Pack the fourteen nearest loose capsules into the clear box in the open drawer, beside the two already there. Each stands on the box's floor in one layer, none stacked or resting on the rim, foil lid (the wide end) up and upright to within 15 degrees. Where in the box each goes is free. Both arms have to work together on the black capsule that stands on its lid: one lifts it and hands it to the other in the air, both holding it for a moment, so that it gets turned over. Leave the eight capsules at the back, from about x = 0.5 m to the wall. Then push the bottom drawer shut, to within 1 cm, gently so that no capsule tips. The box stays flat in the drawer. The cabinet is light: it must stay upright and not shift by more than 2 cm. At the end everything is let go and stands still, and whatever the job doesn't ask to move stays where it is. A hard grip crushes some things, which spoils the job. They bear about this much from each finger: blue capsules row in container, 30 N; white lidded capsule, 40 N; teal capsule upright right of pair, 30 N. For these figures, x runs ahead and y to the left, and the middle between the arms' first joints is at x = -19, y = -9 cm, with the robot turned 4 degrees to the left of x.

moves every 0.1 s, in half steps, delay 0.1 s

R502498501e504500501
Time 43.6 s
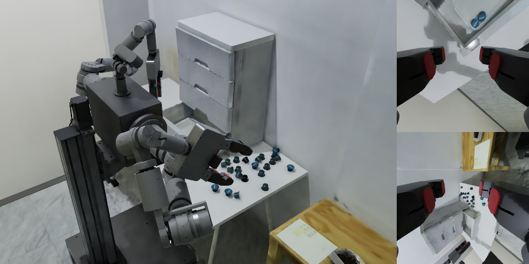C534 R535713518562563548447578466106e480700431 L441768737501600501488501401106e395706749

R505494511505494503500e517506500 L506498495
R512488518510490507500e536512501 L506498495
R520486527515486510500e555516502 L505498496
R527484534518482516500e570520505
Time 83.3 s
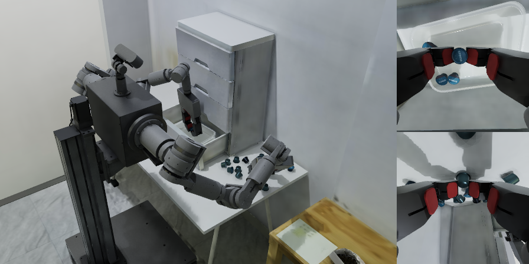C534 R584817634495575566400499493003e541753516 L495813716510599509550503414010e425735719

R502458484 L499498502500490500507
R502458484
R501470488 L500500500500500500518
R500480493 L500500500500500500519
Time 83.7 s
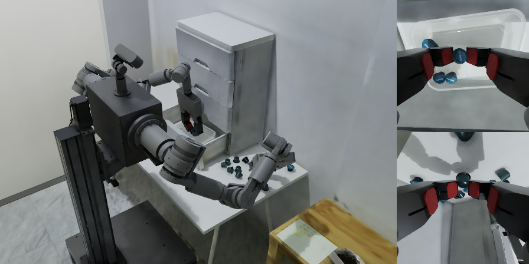C534 R585809631495575566400500493003e543751515 L495813717510599510554503416030e425735718

R500492497 L500498500500500500511
R500500500 L500500500500500500515
R500500500 L500500500500500500512
L501500498500500500505
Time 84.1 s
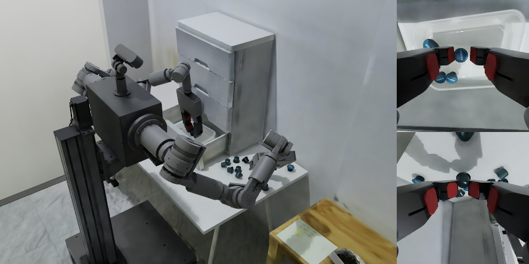C534 R585808631495575566400500493003e543751514 L495813717510599510554503416044e425735718

hold
L500500500500500500507
L500500500500500500510
hold
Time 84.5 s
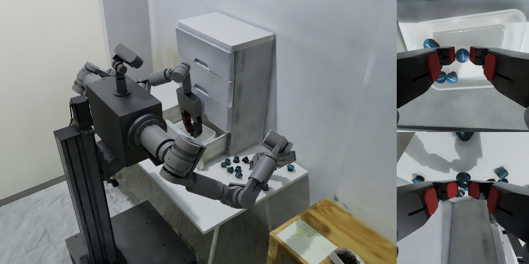C534 R585808631495575566400499493003e543751514 L495813717510599510554503416037e425735718

L502500497
R500498500 L502500497498500499507
L501496498498500499519
L501494498500500500508
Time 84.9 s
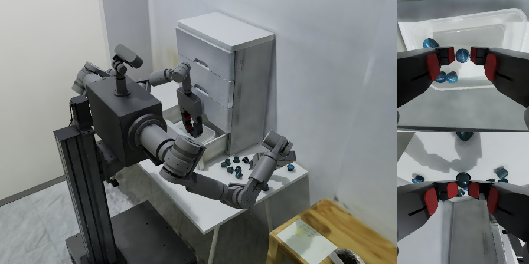C534 R585808631495575566400499493003e543751514 L495813716510599510554503416048e426734718

L500482497500500500507
L498470496500500500513
L493452495
L493436495
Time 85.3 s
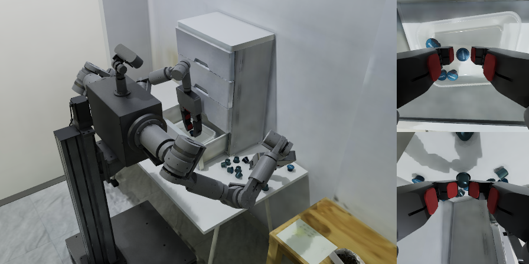C534 R585808631495575566400499493003e543751514 L494808716509599510555503416049e427732718

L493418493500500500514
L490404490500500500505
L488396486501502496510e514438512
L484394481502502494519e510438514
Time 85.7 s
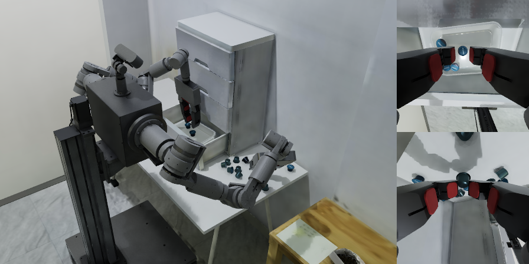C534 R585808631495575566400499493003e543751514 L492788713511599509554502416067e431722718

L482404473503502492525
L479414475506500492540
L480434476505500493523
L483452478502500494514e496462517
